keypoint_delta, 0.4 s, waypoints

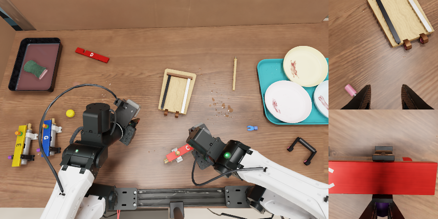R 119 735 96, -12 97 22, 88 0 48, 12. L -120 644 189, 39 72 58, 82 1 -57, 30. Camera 795, -2 95 32, 100 3 0

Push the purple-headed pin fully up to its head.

R499483502509501503488501493 L500500500504500497497500502
